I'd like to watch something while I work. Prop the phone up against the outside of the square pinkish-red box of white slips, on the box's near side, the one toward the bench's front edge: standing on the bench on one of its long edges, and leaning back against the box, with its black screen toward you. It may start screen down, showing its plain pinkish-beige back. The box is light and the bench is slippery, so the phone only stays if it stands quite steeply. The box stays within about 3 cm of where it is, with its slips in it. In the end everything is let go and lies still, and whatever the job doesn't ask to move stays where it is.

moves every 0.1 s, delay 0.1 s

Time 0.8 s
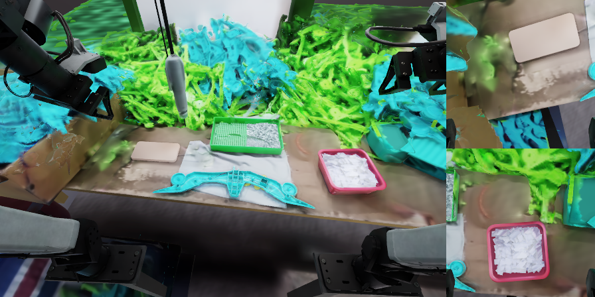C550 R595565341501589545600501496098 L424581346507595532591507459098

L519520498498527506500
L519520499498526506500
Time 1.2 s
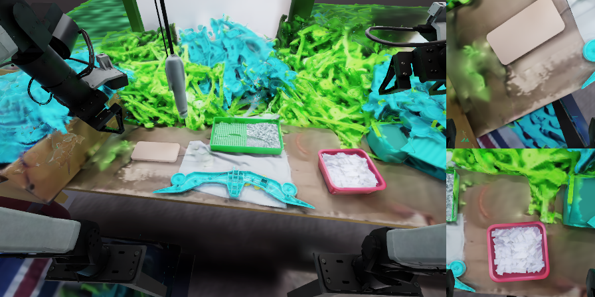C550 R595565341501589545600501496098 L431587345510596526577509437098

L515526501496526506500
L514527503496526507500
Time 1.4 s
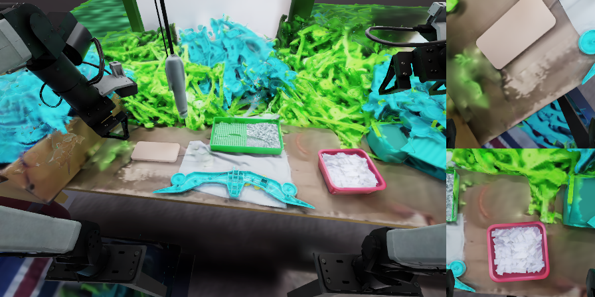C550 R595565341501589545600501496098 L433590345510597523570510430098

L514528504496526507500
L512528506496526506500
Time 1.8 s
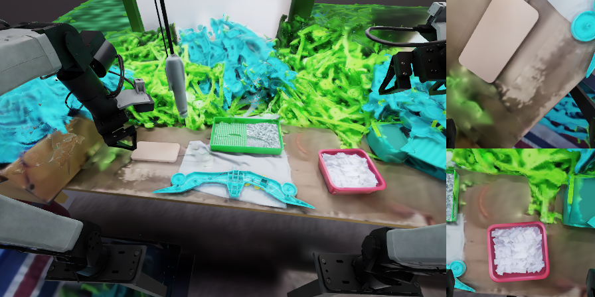C550 R595565341501589545600501496098 L438599345509598516550509414098

L507532513495527506500
L502535519495527506500
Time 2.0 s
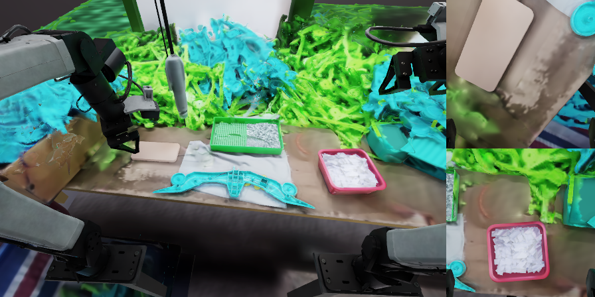C550 R595565341501589545600501496098 L439604347508599512539508408098

L498536523496527506500
L497526518497521504500
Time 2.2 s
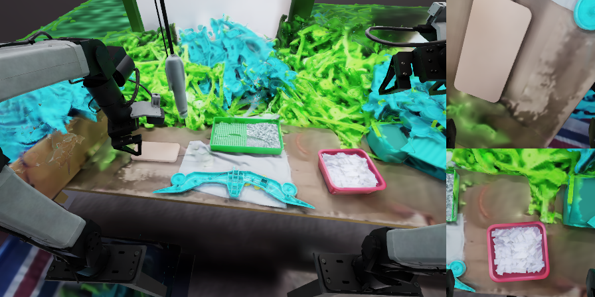C550 R595565341501589545600501496098 L439610350507600507527505404098

L495523521498519504500
L492519524499516503500
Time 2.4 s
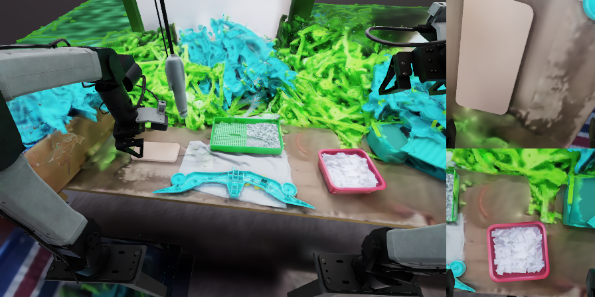C550 R595565341501589545600501496098 L439616353505600504514503401098

L490519526499515503500
L491517524499513502500
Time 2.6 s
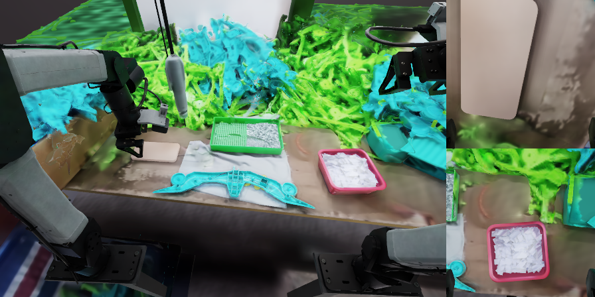C550 R595565341501589545600501496098 L438620357503600503507503400098

L494509515499509501500
L495506512499508501500
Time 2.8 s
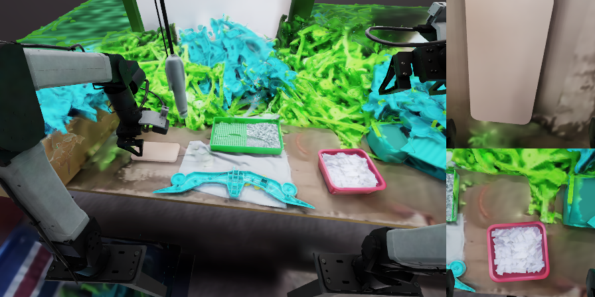C550 R595565341501589545600501496098 L437622359503600502503502400098

L495506511499507501500
L495508510498507501500
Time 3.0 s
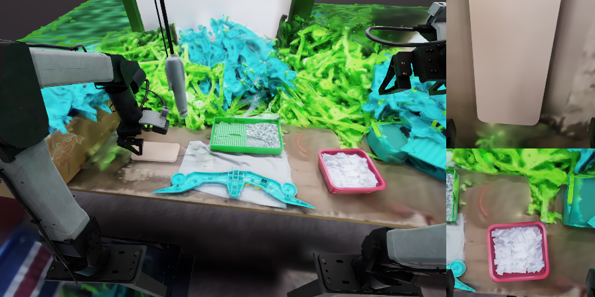C550 R595565341501589545600501496098 L436623361502600503499503400098

L495508509498506501500
L496507507498505501500
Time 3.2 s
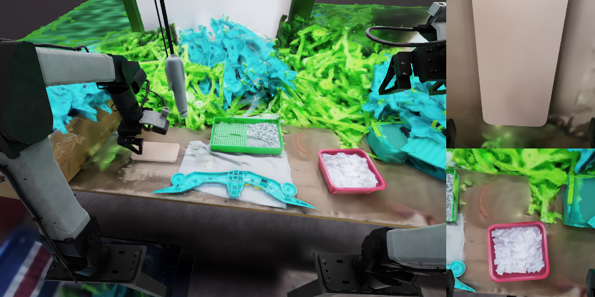C550 R595565341501589545600501496098 L436625362502600502497502400098

L496505507498504501500
L496506507498504501500
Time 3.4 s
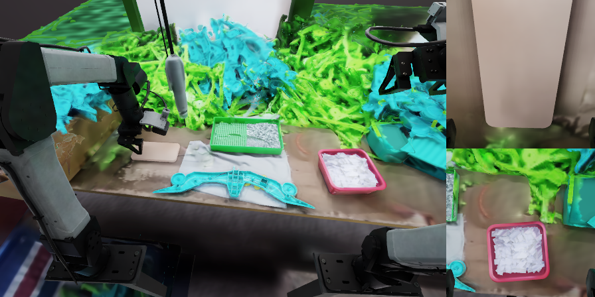C550 R595565341501589545600501496098 L435626363501600502495502400098

L496506507498504501500
L496505504498503500500
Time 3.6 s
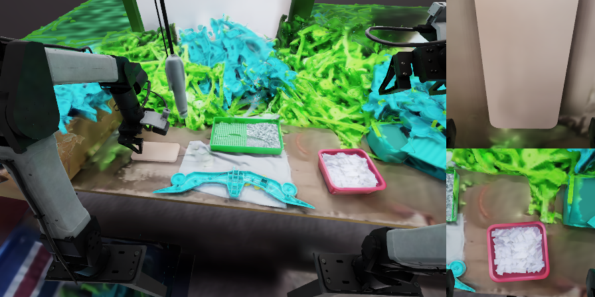C550 R595565341501589545600501496098 L435627365500600502493502400098

L497502502498502500500
L498501501
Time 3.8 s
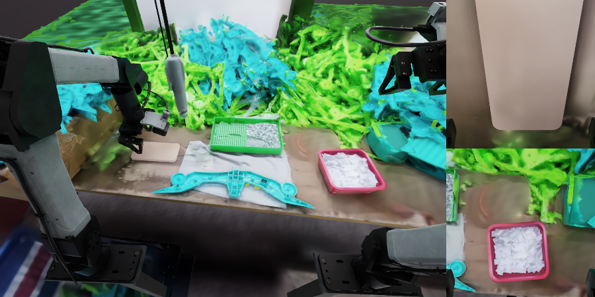C550 R595565341501589545600501496098 L435628365500600502492502400098

hold
hold
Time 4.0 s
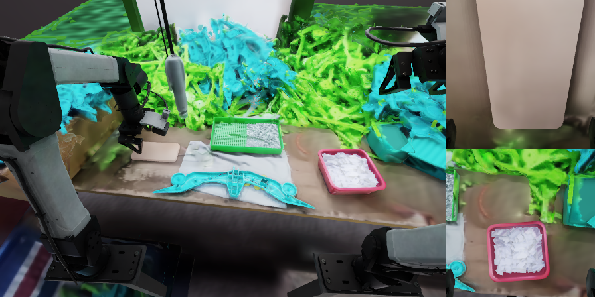C550 R595565341501589545600501496098 L435628365500600502491502400098

hold
L499501498
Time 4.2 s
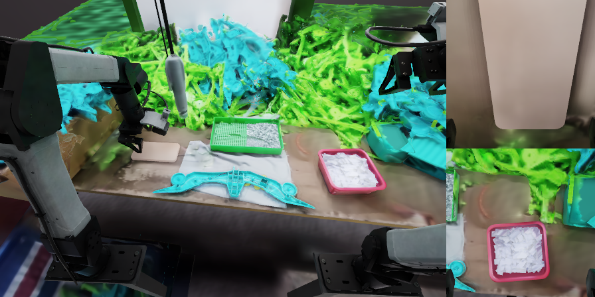C550 R595565341501589545600501496098 L435628366500600502491502400098

L499500497
L499500496
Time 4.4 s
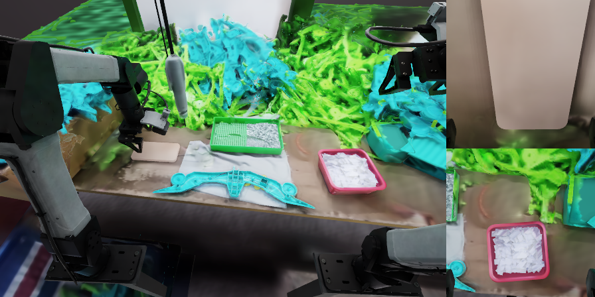C550 R595565341501589545600501496098 L434628366500600501491501400098

L500500497
L500500497
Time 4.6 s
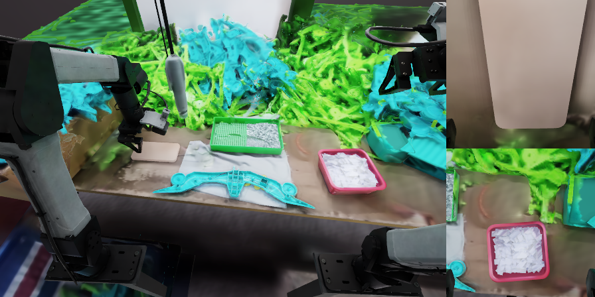C550 R595565341501589545600501496098 L434628366500600501491501400098

hold
hold
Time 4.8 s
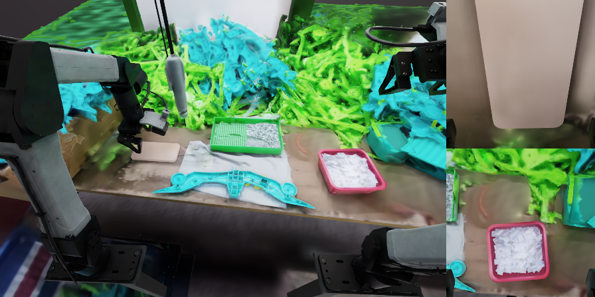C550 R595565341501589545600501496098 L434628365500600500491500400098

hold
hold
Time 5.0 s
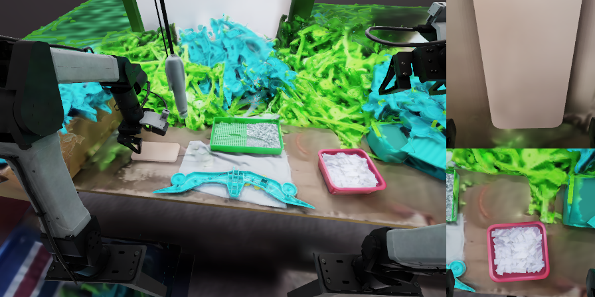C550 R595565341501589545600501496098 L434628365500600500491500400098

L501509499
L501517498
L502521498
L502524498
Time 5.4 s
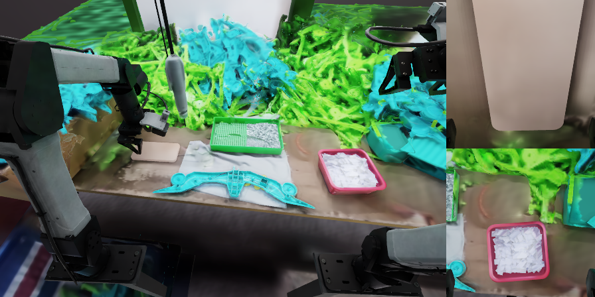C550 R595565341501589545600501496098 L434629365500600500491500400098

L502520500
L502517501
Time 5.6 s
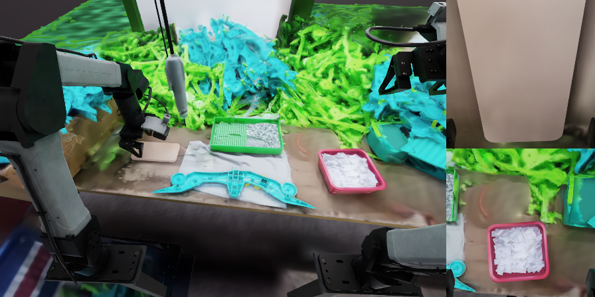C550 R595565341501589545600501496098 L434633364500600498491498400098

L502512501
L502511501
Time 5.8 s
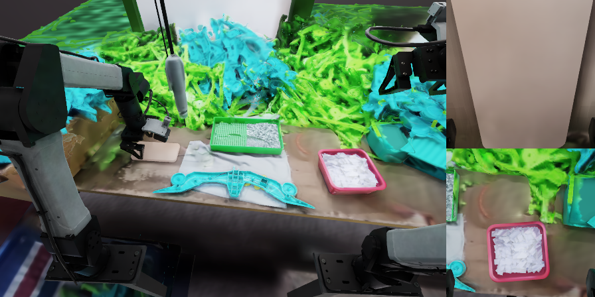C550 R595565341501589545600501496098 L434635364500600499491499400098

L502512501
L502512500
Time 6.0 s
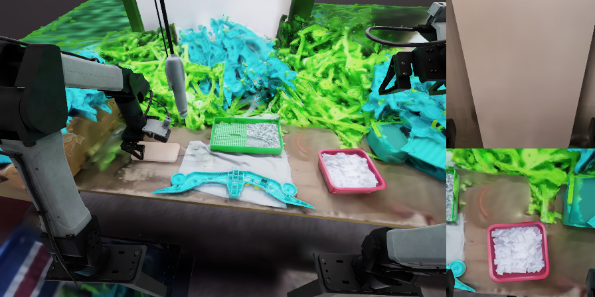C550 R595565341501589545600501496098 L434635365500600500491500400098

L502513499
L502513498
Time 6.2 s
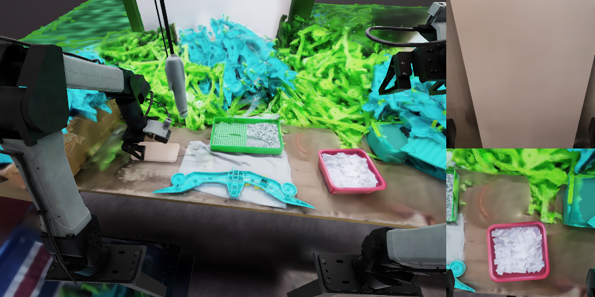C550 R595565341501589545600501496098 L434637365500600500491500400098

L502511498
L502508498
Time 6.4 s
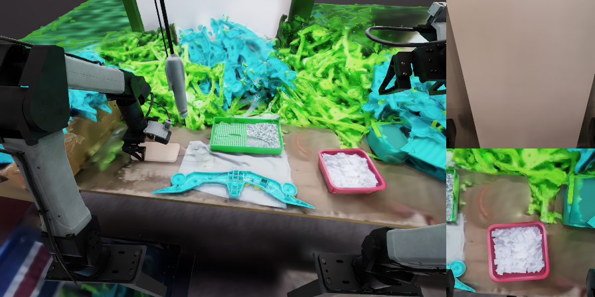C550 R595565341501589545600501496098 L434637365500600500491500400098

L502506499
L502505498
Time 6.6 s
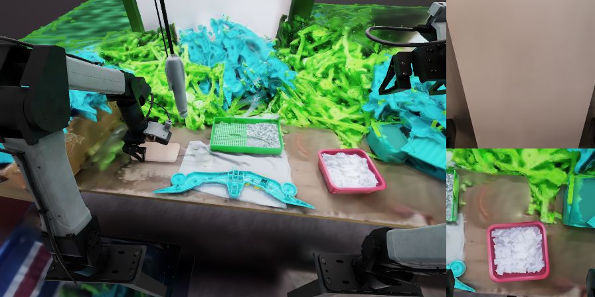C550 R595565341501589545600501496098 L434638365500600500491500400098

L502506498
L502505498
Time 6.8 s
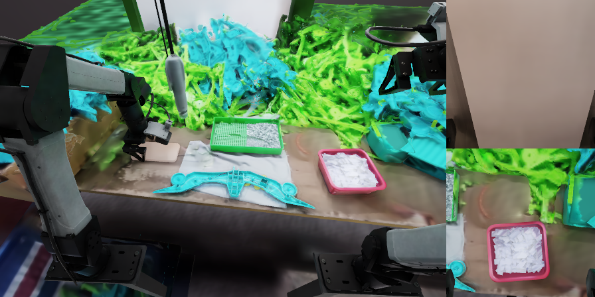C550 R595565341501589545600501496098 L434638365500600500491500400098

L502504498
L501503499
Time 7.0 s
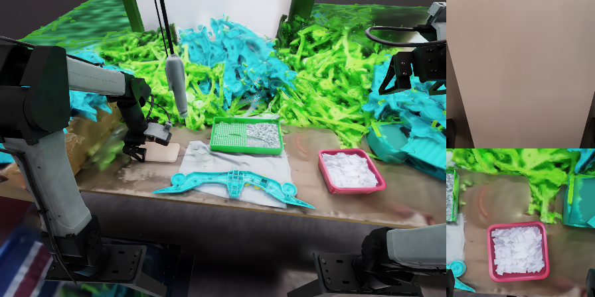C550 R595565341501589545600501496098 L434639365500600500491500400098

L501502500
hold
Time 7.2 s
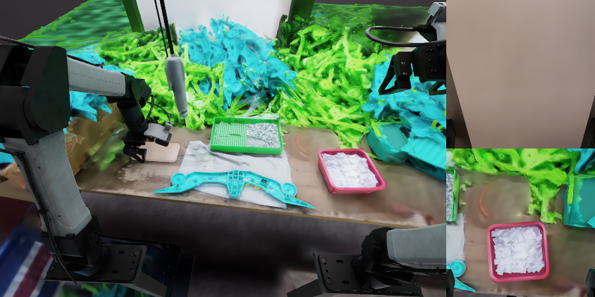C550 R595565341501589545600501496098 L434639364500600500491500400098

hold
R492502499500501502460 L501501500500500499467
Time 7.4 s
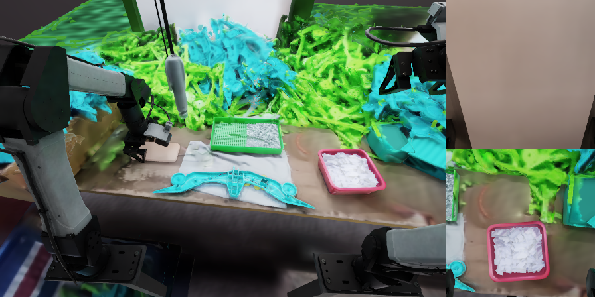C550 R595565341501589545600501496098 L434639364500600500491500400098

R485504497501502505460 L501501500500500499467
R476506495501504508470 L500500499499500499484
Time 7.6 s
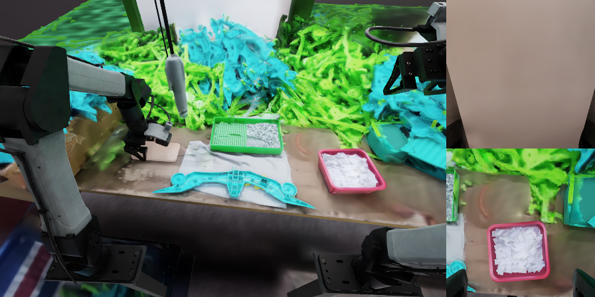C550 R594566341501589545600502495069 L434639365500600500491500400080

R470505494503505510489 L500500498499500500489
R466502495505506511495 L501485498499500500489
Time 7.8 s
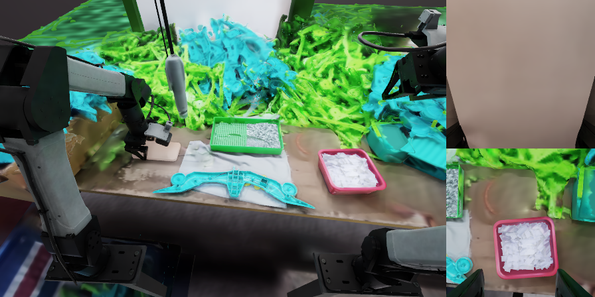C550 R590568340498590543600505494051 L434639365501600501491501400078

R466501495505507512500 L501470497499500500489
R474499498505507510500 L500467498
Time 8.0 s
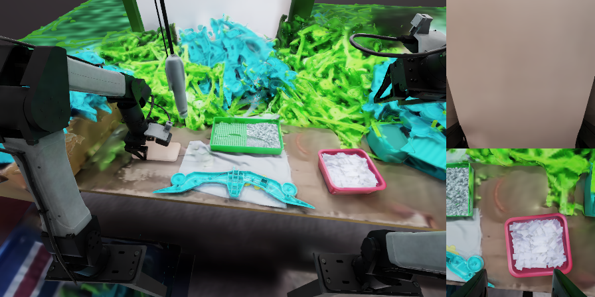C550 R585570338495590544599509493049 L434639364501600500491500400078

R477500500504507510500 L506462489499497498490
R477501500504506510500 L512460479498494496490
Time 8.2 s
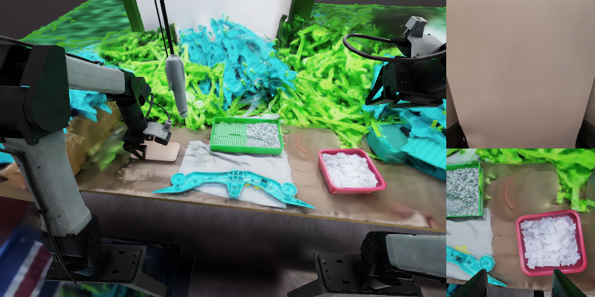C550 R580570337492589545598514489049 L434637363500600496491496400078

R475502499504506510500 L516457471497491495490
R474501498504506510500 L520461463496489494490
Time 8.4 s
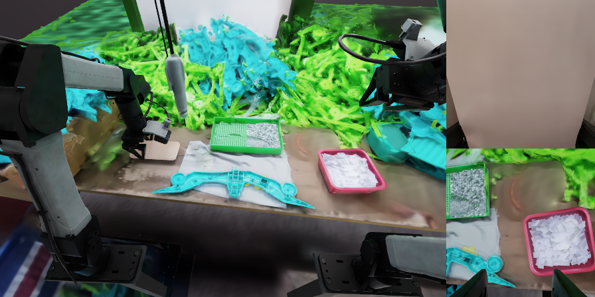C550 R578571337491589545598517488049 L436633361502600495493495400078

R474499499505506511500 L521468457494488493490
R475500499504506510500 L521475453492487493490
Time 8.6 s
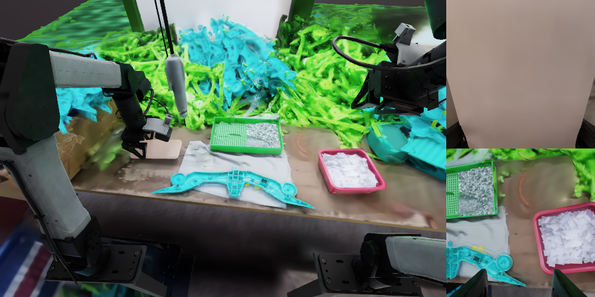C550 R572572336487588546596522486049 L439628354505600493498493400078

R475501499504506510500 L522478454491486493490
R474501499504506510500 L523479455492486492490
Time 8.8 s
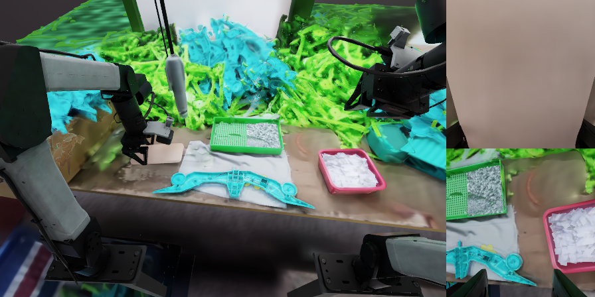C550 R569573335485587547596525484049 L442627349507599489502488401078

R476500499504507510500 L524479456493486492490
R476500500505508510500 L527478457492485492490
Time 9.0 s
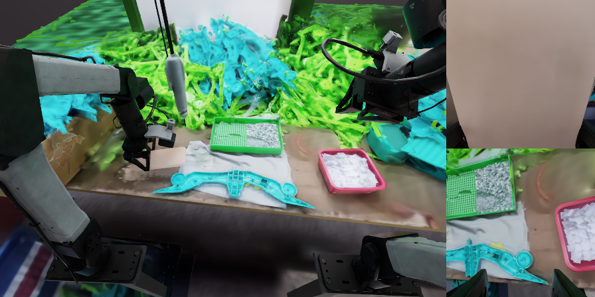C550 R564575334480586547594531483049 L446626341512598484509483402078

R476500500505508510500 L530477460492484491490
R478500501505508510500 L530478464492484491490
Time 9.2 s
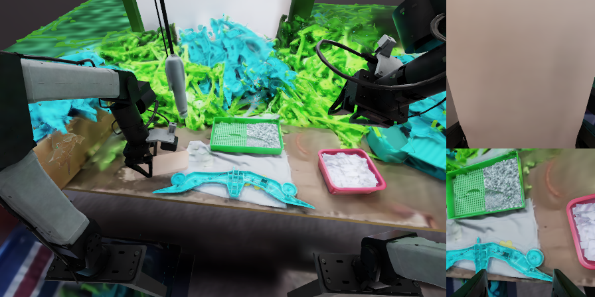C550 R559576333478585548592535481049 L450624335516597481514478403078

R477499501505508510500 L534477467491483491490
R476499502505509510500 L537475471490482490490
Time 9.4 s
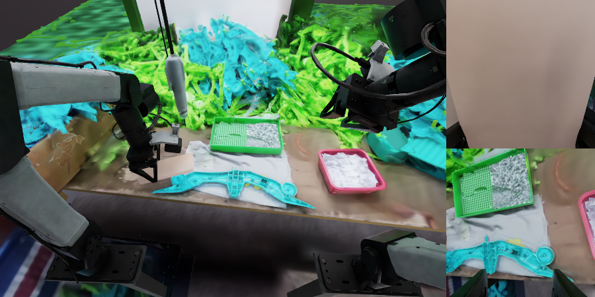C550 R556577332475583549590539479049 L454623330520595478520474405078

R478499502504508509500 L536476476491484491490
R479499502504508510500 L538474481490483490490
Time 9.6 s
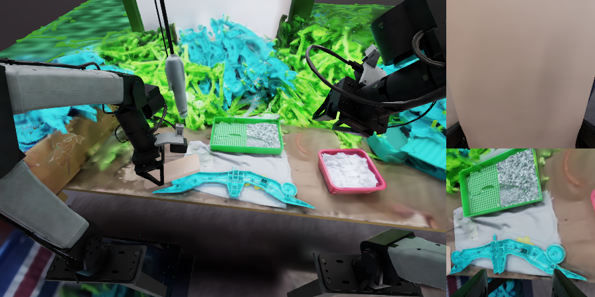C550 R552577331473583550588542479049 L459621328524594476523470407078

R479499503505509510500 L541472486490483490490
R479499502505508510500 L541471490490484490490
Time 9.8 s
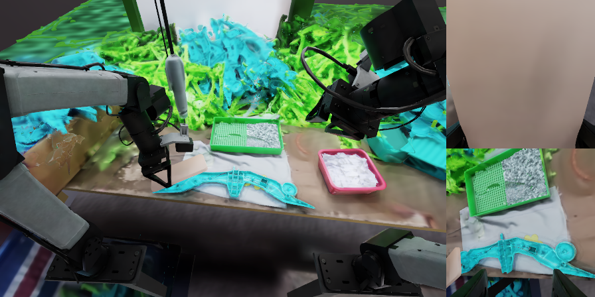C550 R548579331471581551586546476049 L465620324529591472530463412078

R479498502505508510500 L545468497491484490490
R479497503505509510500 L547467503491484490490
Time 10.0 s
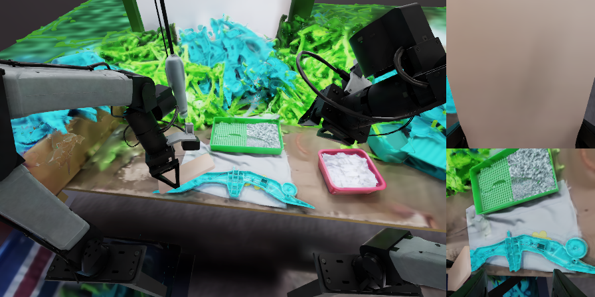C550 R544580330469580551583549474049 L471617323534589471534459415078

R478498503505508510500 L548469505490484490490
R478498503505508510500 L549469506490484490490
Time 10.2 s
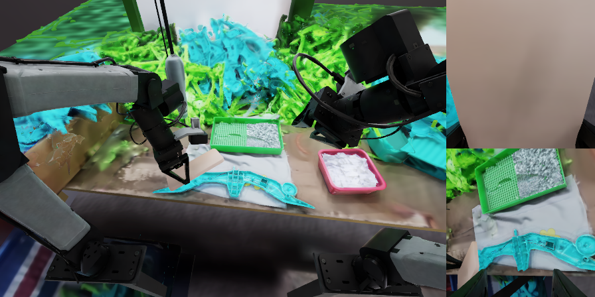C550 R540581329467578552581552473049 L478614324539587469539454420078

R478498503506509510500 L549469506490484489490
R478497503506509510500 L550468508491484489490
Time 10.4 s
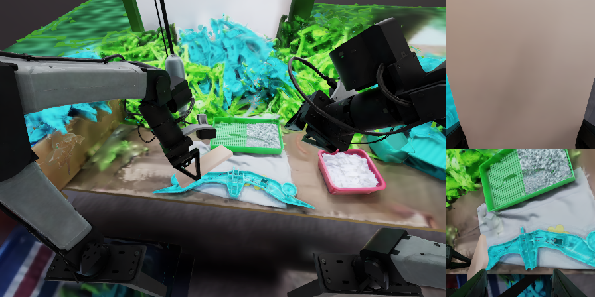C550 R536582328465577553578555471049 L484612324542584467543449426078

R479496503506509510500 L551467510491485488490
R483495505505508510500 L549468511492486488490
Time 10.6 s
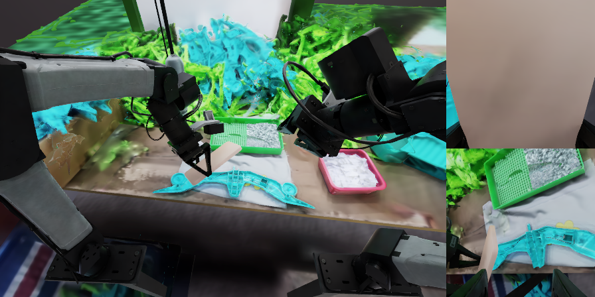C550 R532583327464575555576558470049 L491609325547582466547444431078

R486495505505508509500 L545469510493487488490
R488495505504507507500 L539471509495489489490
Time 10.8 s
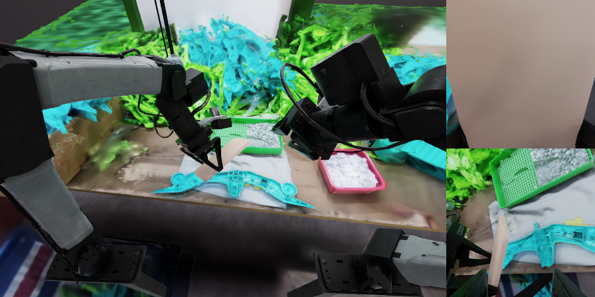C550 R530583327462574556573561469049 L495608326550579466549441436078

R492495505504505505500 L529474508498492490490
R493496505504504505500 L526475508499494491490
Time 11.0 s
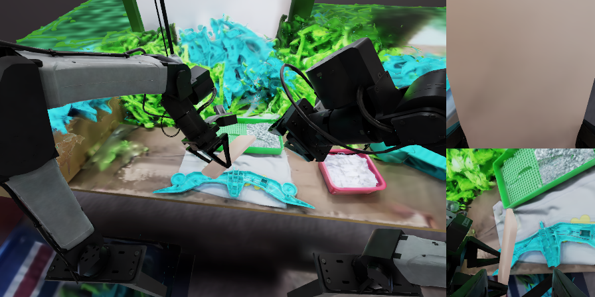C550 R528583327461572557571563468049 L499606327553577465551438441078

R494498504503504504500 L524475508499495491490
R493498503503503503500 L524475508500495491490
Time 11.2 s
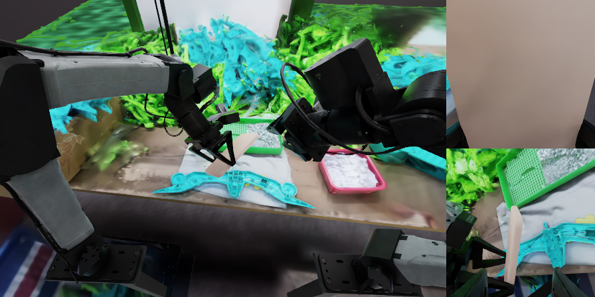C550 R527583327461571558569565467049 L502605327555576466553436444078

R494497503503503503500 L523476507501496491490
R494497504503503503500 L521476507501497491490
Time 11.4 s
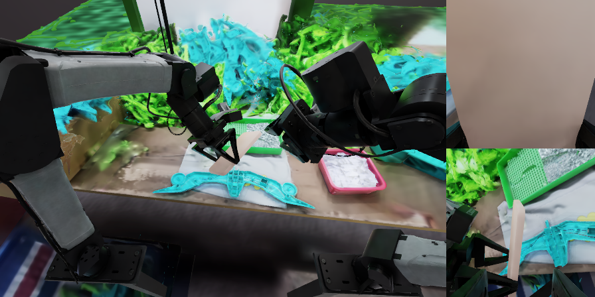C550 R526583327460571559568566467049 L504605327556575466554435447078

R495498504503503503500 L520476507501497491490
R495499503503503502500 L520476508502497490490
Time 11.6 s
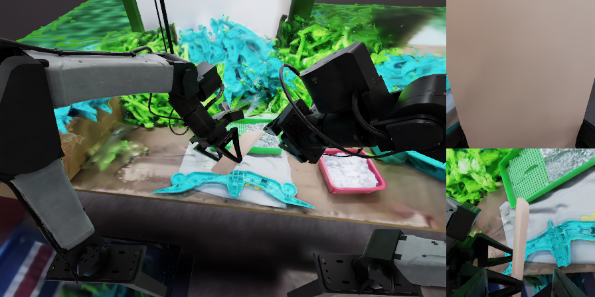C550 R526583327460570559567566467049 L505604328557575466555434448078

R495499503503503502500 L520477507502498490490
R496498503503502502500 L518477506503499491490
